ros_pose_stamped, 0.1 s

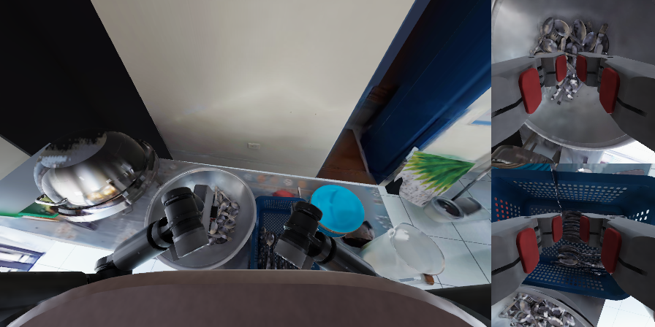R 292 -221 181, 14 -19 -97, -99 2 -14, 32. L 367 144 228, 29 0 -96, -95 10 -29, 22. Base. Head 0 50. Camera 78 0 943, 63 0 -77, 0 -100 0
right_pose: {position: {x: 0.2917, y: -0.2209, z: 0.1806}, orientation: {x: 0.691, y: -0.713, z: 0.118, w: 0.018}}
right_gripper: {position: 0.0323}
left_pose: {position: {x: 0.3667, y: 0.1438, z: 0.2276}, orientation: {x: -0.662, y: 0.735, z: -0.099, w: 0.108}}
left_gripper: {position: 0.0223}
base: {forward: 0.0000, left: 0.0000, turn_left: 0.000}
head: {pan: 0.000, tilt: 0.878}

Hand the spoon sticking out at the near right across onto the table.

right_pose: {position: {x: 0.2889, y: -0.2312, z: 0.1787}, orientation: {x: 0.688, y: -0.713, z: 0.129, w: 0.034}}
right_gripper: {position: 0.0325}
left_pose: {position: {x: 0.3667, y: 0.1439, z: 0.2276}, orientation: {x: -0.662, y: 0.735, z: -0.099, w: 0.109}}
left_gripper: {position: 0.0296}
